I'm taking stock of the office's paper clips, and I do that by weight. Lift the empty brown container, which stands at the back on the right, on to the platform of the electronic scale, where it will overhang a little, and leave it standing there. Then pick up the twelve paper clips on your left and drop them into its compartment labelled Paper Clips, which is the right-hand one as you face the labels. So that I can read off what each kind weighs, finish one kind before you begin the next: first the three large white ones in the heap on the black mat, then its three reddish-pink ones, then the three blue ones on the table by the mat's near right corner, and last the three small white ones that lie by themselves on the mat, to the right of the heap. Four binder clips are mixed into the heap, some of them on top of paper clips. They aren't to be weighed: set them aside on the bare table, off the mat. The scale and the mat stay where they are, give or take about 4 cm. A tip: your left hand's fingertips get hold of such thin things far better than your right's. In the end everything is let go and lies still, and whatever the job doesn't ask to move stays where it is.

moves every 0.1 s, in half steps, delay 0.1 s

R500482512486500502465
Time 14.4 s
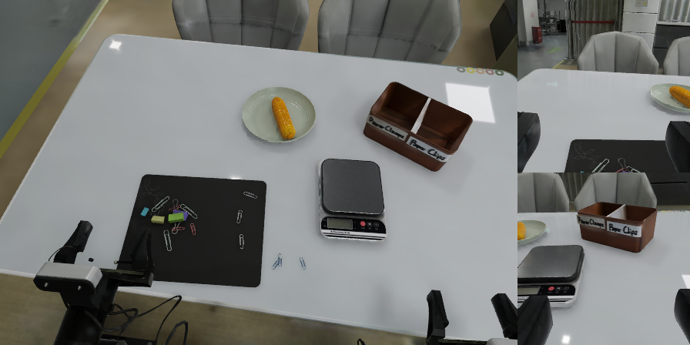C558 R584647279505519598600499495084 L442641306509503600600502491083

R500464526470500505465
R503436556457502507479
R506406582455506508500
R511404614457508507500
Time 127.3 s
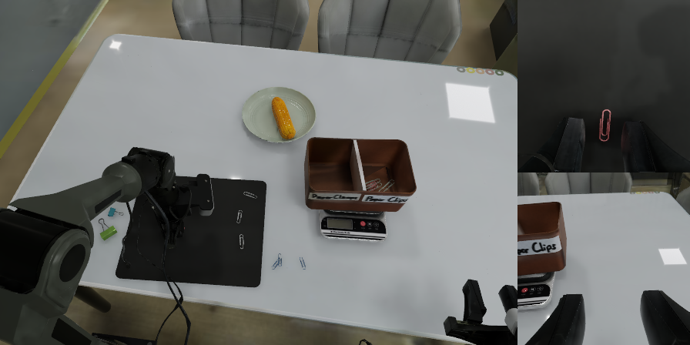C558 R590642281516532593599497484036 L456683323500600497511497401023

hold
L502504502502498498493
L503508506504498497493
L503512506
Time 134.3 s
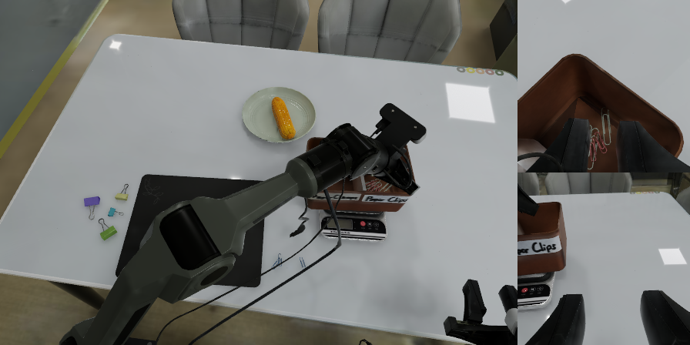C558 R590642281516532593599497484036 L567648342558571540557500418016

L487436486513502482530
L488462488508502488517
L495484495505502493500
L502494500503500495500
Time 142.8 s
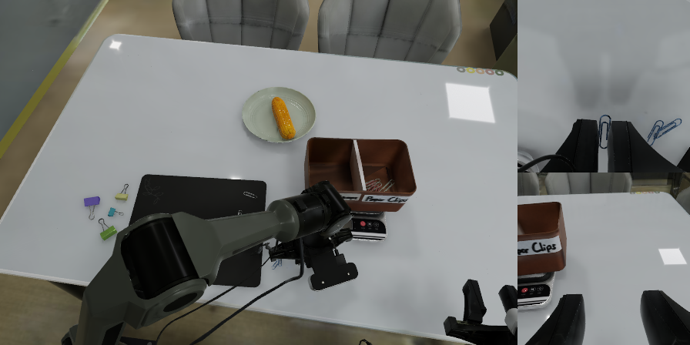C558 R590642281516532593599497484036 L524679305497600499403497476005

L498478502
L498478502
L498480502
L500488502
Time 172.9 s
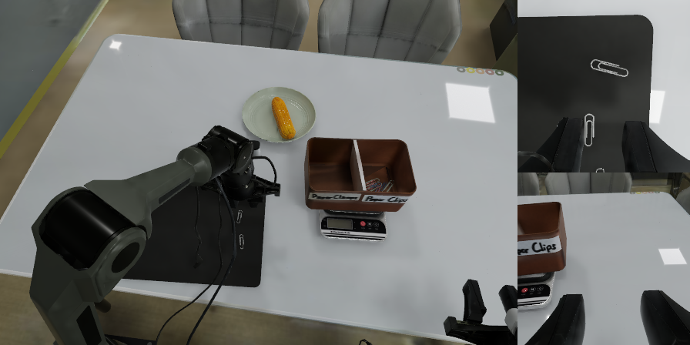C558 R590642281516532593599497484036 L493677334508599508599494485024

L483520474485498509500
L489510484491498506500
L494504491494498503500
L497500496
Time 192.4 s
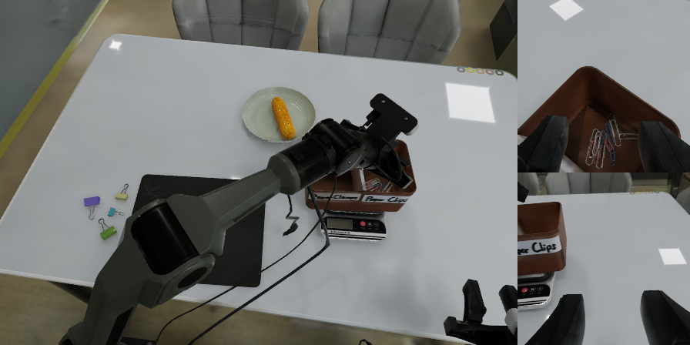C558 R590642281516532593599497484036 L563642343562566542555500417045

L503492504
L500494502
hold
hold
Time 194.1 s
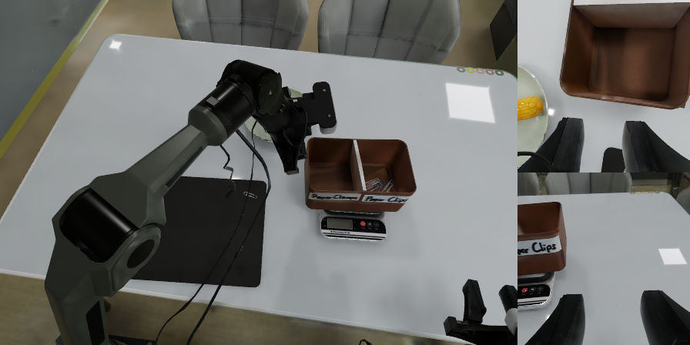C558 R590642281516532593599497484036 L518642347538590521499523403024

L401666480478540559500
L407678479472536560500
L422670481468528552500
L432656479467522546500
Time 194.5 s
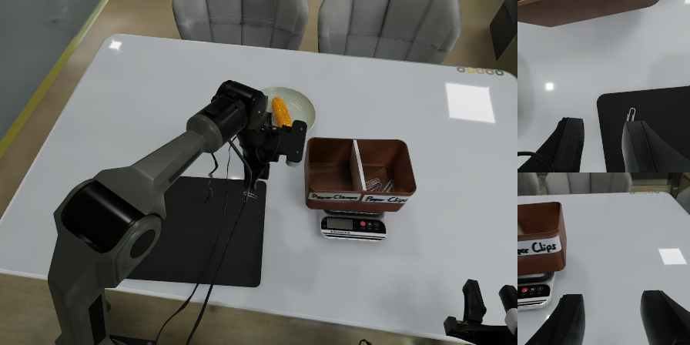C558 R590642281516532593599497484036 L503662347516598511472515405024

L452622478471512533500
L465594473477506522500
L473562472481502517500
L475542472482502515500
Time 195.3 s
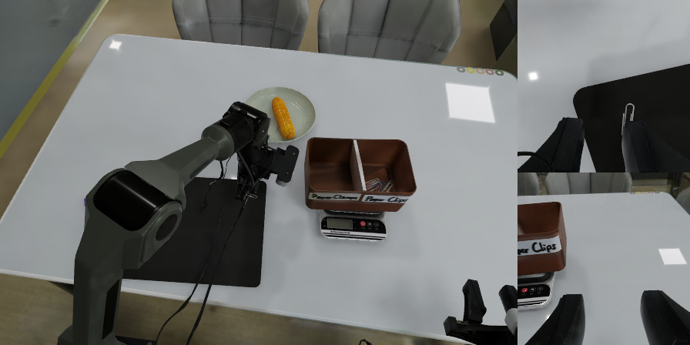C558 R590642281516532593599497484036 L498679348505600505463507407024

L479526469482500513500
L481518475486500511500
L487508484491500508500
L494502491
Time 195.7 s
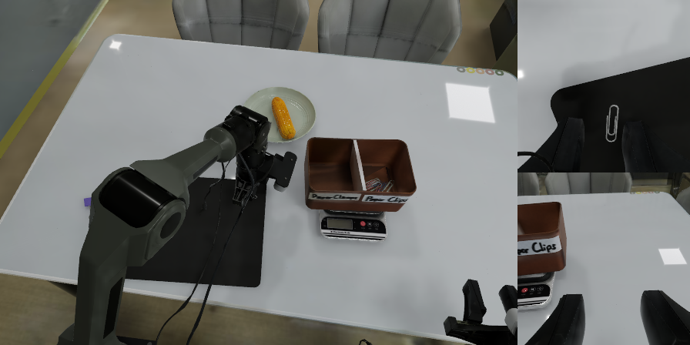C558 R590642281516532593599497484036 L496682345501600499463499407024

L497500494
hold
hold
hold
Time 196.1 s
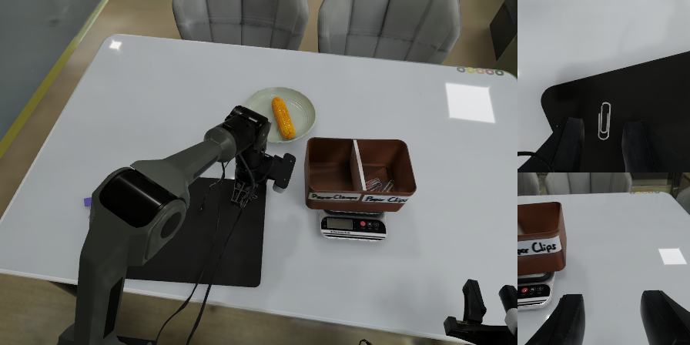C558 R590642281516532593599497484036 L495682344499600498463497407024

hold
L504504501502498498493
L507508503503496495493
L507512503503496495500
L507514503
L507514503
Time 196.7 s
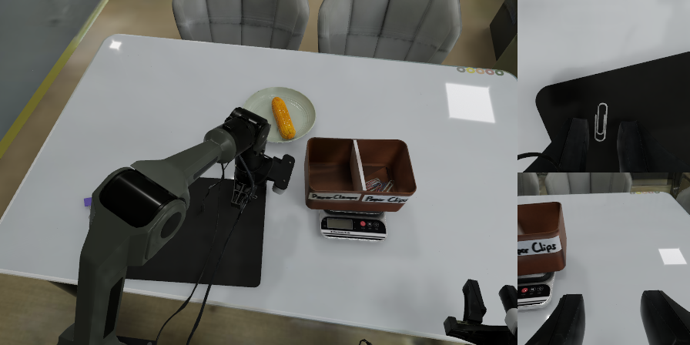C558 R590642281516532593599497484036 L495683344499600497465497406018

L507516503
L507516503
L507516503
L507516503
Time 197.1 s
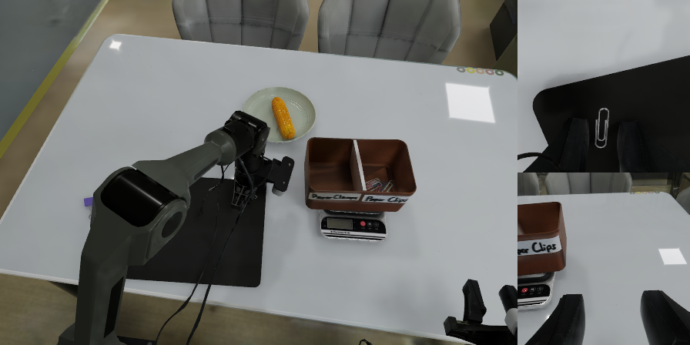C558 R590642281516532593599497484036 L495685344499600498465497406018

L507516503
L500500500500500500500
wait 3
L502504502
L502504502
L502504502500500500489
L502504502500500500489
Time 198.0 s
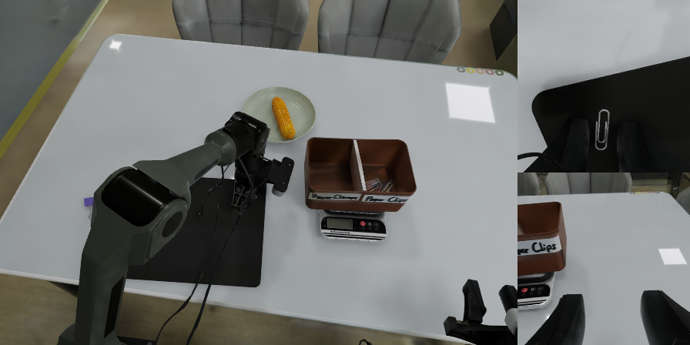C558 R590642281516532593599497484036 L495685344499600498465498406014

L500504500
L500504500
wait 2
L500496500500500500507
L500488500
L500470498
L500454500
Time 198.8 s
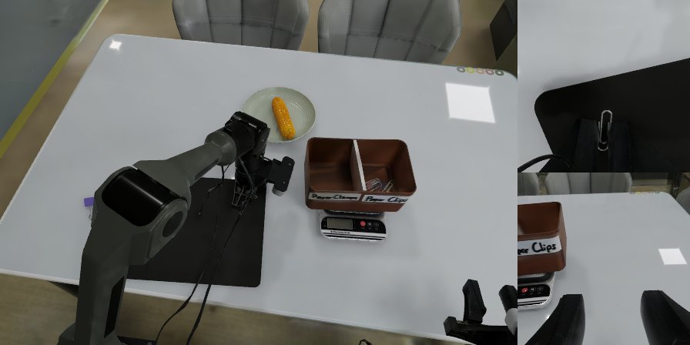C558 R590642281516532593599497484036 L495685344499600498465498406006

L500442500
L500434500
L500446500
L500462500
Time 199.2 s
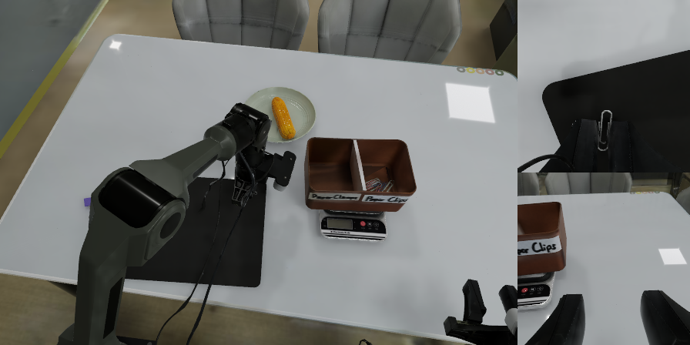C558 R590642281516532593599497484036 L495680344499600497465497406006

L498476500
L500480502
L500482500
L500488500
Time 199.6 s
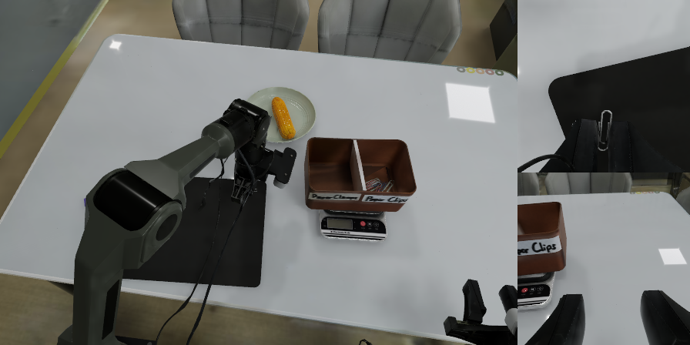C558 R590642281516532593599497484036 L495677344500600498465498406006

L498494498
hold
L497500496
L497500496
L497500496
L497500496
L497500496
L497500496
L497500496
L497500496
L497500496
L497500496
L497500496
hold
L497500496
L497500496
L497500496
L497500496
L497500496
L509472492505496493500
L520442488510492486500
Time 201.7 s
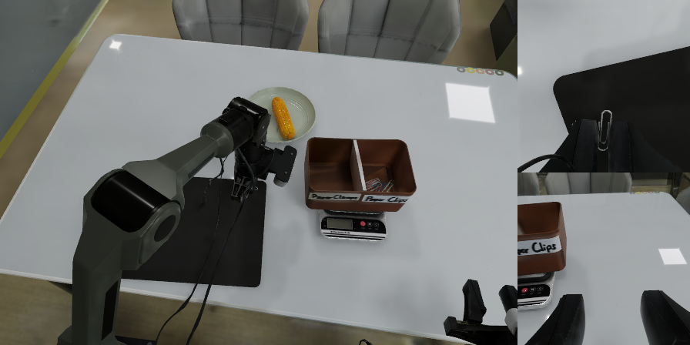C558 R590642281516532593599497484036 L495675344500600500465500406006

L542396487518486473500
L564368485524482461500
L591360474519474454500
L609362471515468447500
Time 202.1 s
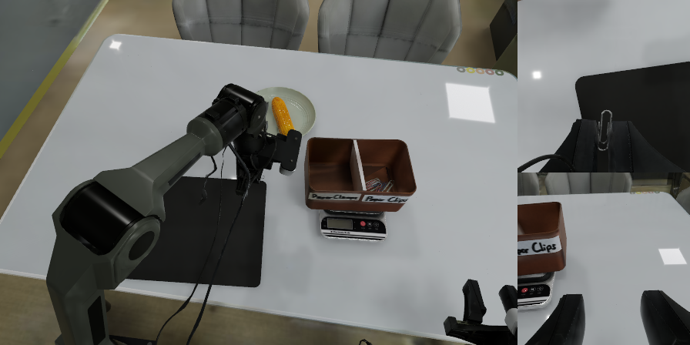C558 R590642281516532593599497484036 L500659342512599509473512404006

L637402456499458447500
L657440443483452450500
L674468436481446448500
L682484437485442446500
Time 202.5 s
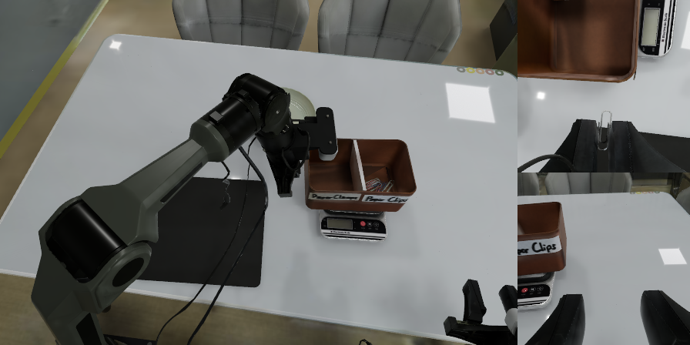C558 R590642281516532593599497484036 L520643333530594514499515401006

L690484449497438436500
L705472467511434423500
L692464530519438420500
L676460582519444422500
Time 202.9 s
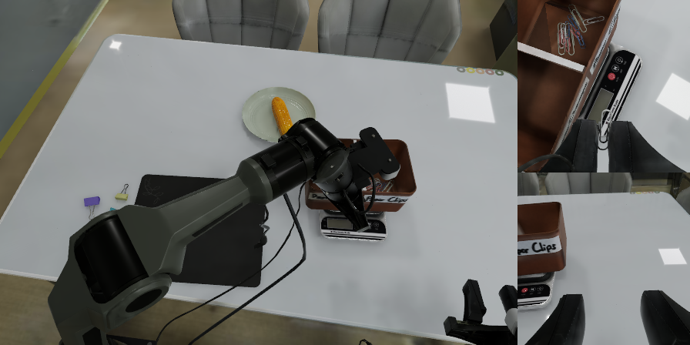C558 R590642281516532593599497484036 L545644320544588521534505406006

L637466623519462436500
L604466636522476448500
L576462613523490457500
L560458589522496464500
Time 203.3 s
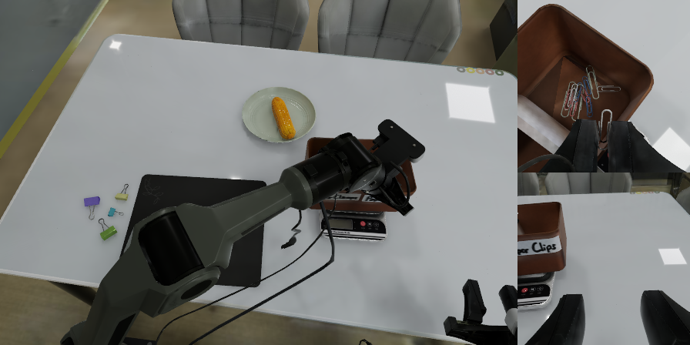C558 R590642281516532593599497484036 L561650333550580533555500417006

L552444558523500466514
L549434540523502466510
L544428531523502468505
L542428529523502468500
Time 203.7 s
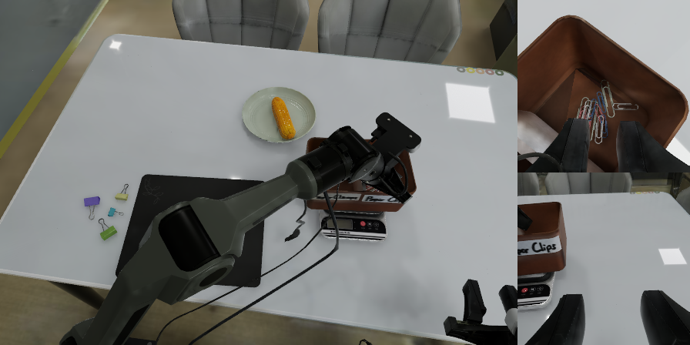C558 R590642281516532593599497484036 L563653339551579534556499417016

L542430529523502468500
L542430529523502468500
L526434520521500470529
L508440509518500473529
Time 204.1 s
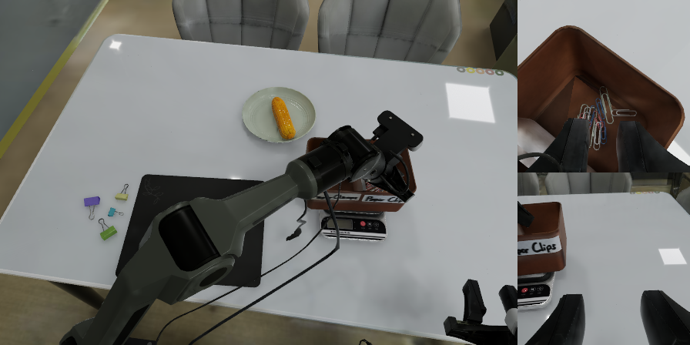C558 R590642281516532593599497484036 L564652339553577536556500417023

L505450505516500477517
L512456510515500479500
L519462515513500480500
L521464517513500480500
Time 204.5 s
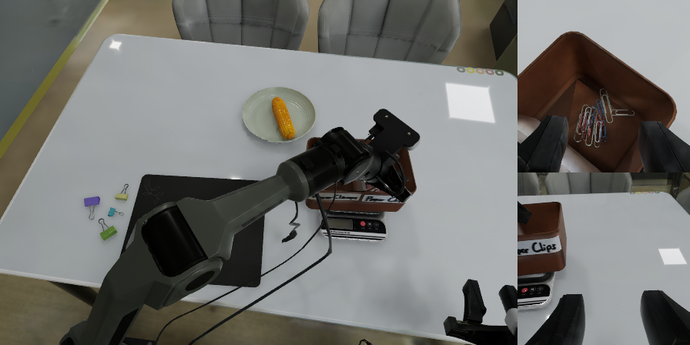C558 R590642281516532593599497484036 L562649338556574537556500417045

L521466517513500482500
L523464516513500482500
L521466515511500482500
L516472513509500484500
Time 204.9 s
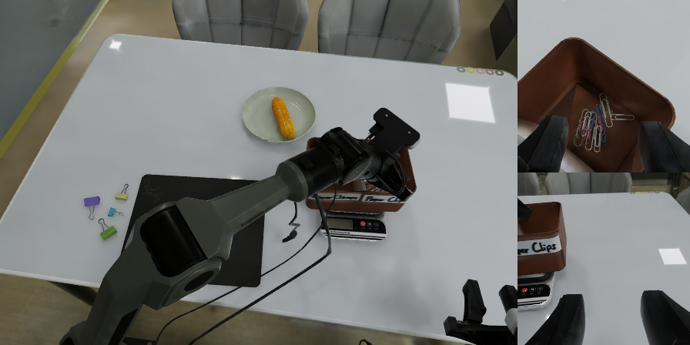C558 R590642281516532593599497484036 L563648339558572538555500417045

L514478510508500488500
L509486507505500493500
L505492503
L502496502
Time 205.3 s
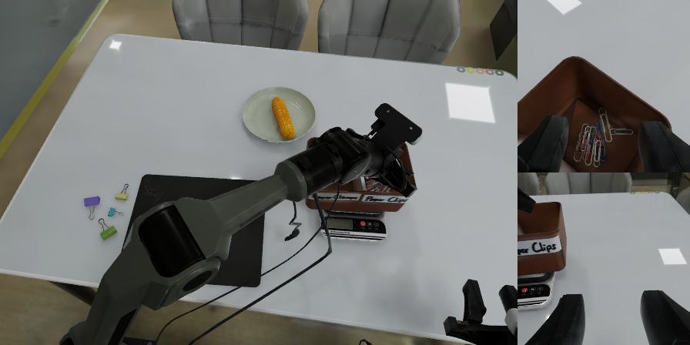C558 R590642281516532593599497484036 L564645340561568540555500417045

hold
hold
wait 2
L472498493500496500500
L443496485498494502500
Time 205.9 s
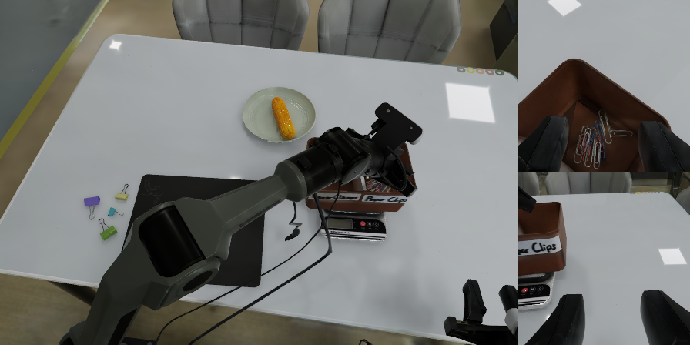C558 R590642281516532593599497484036 L564645340561568541555500417045

L398494473496490503500
L367492468497488505500
L350492463497486505500
L345496461497486507500
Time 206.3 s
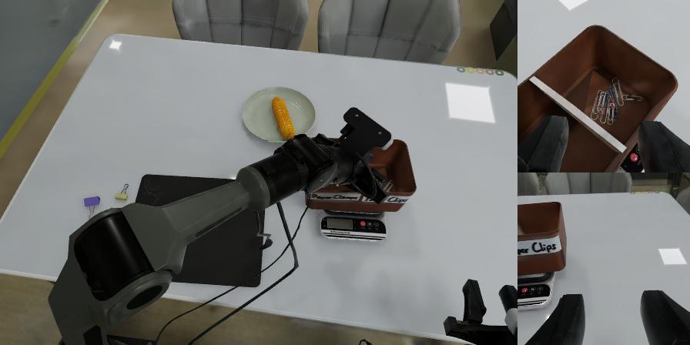C558 R590642281516532593599497484036 L547642335559569543559499419045

L362504467495488507500
L380512472493488507500
L413520480493492509500
L440528484493496509500
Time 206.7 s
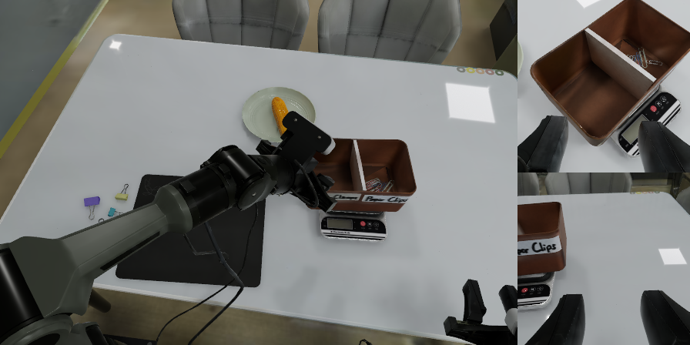C558 R590642281516532593599497484036 L524636329556568547565500424045

L470534491493498509500
L485540494491498510500
L496542499490498510500
L498542500490500510500
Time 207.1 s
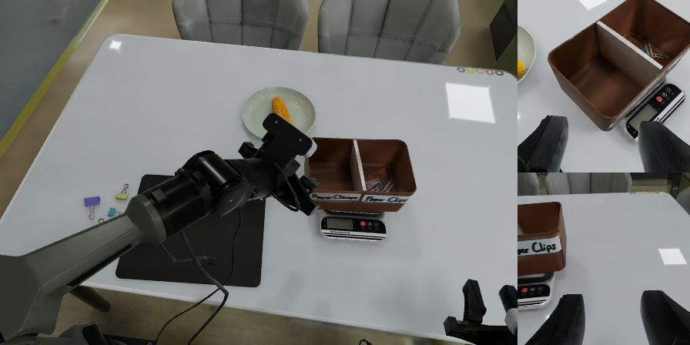C558 R590642281516532593599497484036 L519635327555568548566500425045

L498542500491500510500
L498542500491500510500
L500538500491500508500
L500530500493500507500
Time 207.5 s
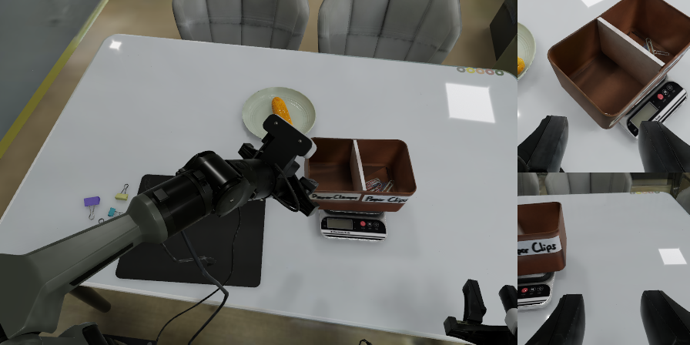C558 R590642281516532593599497484036 L519636327554569548566500425045

L498518498495500505500
L498508498
hold
hold
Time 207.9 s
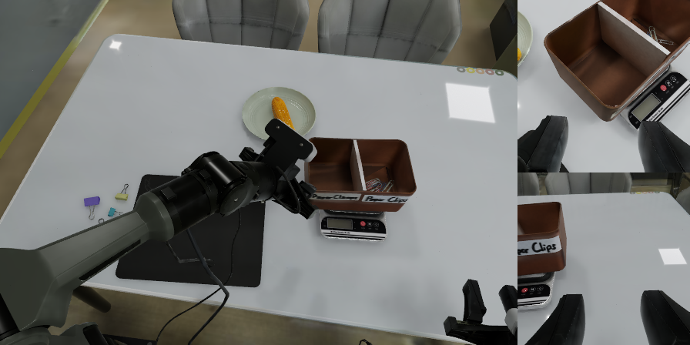C558 R590642281516532593599497484036 L518639327552572546566500425045

hold
hold
hold
hold
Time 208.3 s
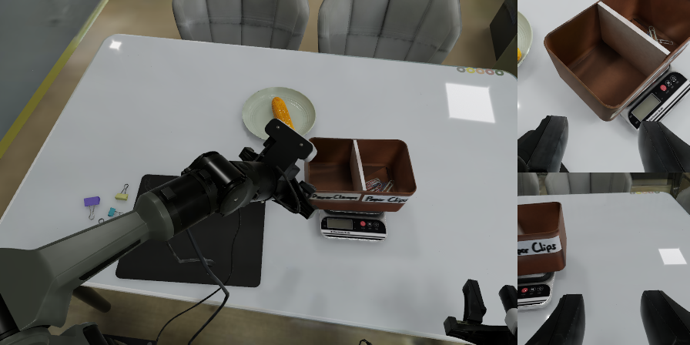C558 R590642281516532593599497484036 L518639327552572546566500425045

hold
hold
hold
hold
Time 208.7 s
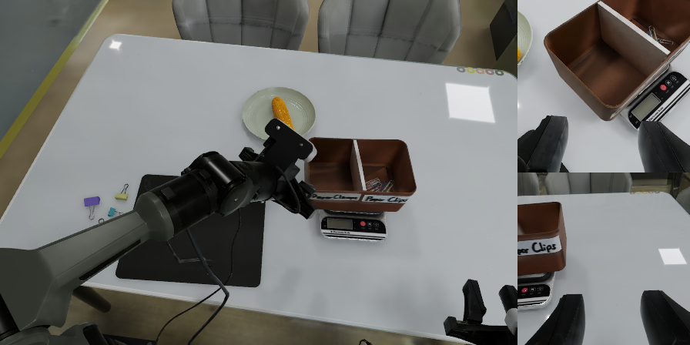C558 R590642281516532593599497484036 L518640327552572545566500425045

hold
hold
hold
hold
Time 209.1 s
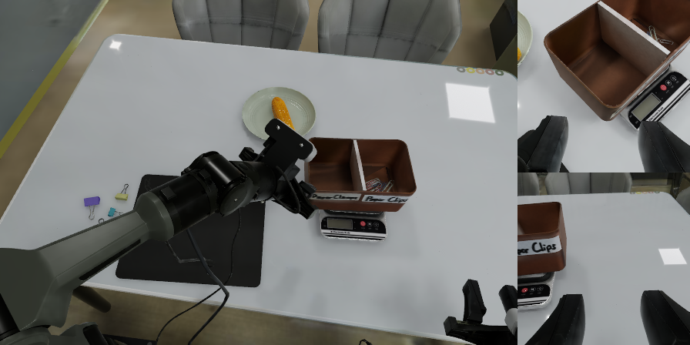C558 R590642281516532593599497484036 L518640327552572545566500425045

done
